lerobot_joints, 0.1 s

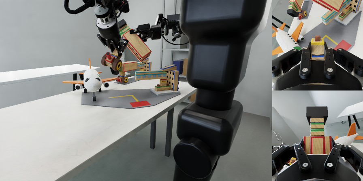R joints 56 -47 16 105 -77 -12 0, 449 -56 341, 66 74 -11, 62 -63 -47, 64. L joints -92 58 15 -109 110 -13 -14, 372 119 261, 38 -63 -68, -92 -25 -29, 31. Camera -131 587 296, 62 -73 -29, -77 -64 0
{"right_j1.pos": 56.1, "right_j2.pos": -46.7, "right_j3.pos": 15.9, "right_j4.pos": 104.8, "right_j5.pos": -76.7, "right_j6.pos": -12.2, "right_j7.pos": -0.1, "right_grip.pos": 73, "left_j1.pos": -91.6, "left_j2.pos": 58.3, "left_j3.pos": 15.4, "left_j4.pos": -108.5, "left_j5.pos": 109.9, "left_j6.pos": -13.2, "left_j7.pos": -13.5, "left_grip.pos": 36}

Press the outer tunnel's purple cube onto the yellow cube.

{"right_j1.pos": 53.1, "right_j2.pos": -42.4, "right_j3.pos": 16.0, "right_j4.pos": 107.2, "right_j5.pos": -72.8, "right_j6.pos": -14.4, "right_j7.pos": -1.8, "right_grip.pos": 27, "left_j1.pos": -91.6, "left_j2.pos": 58.3, "left_j3.pos": 15.4, "left_j4.pos": -108.5, "left_j5.pos": 109.9, "left_j6.pos": -13.2, "left_j7.pos": -13.5, "left_grip.pos": 0}
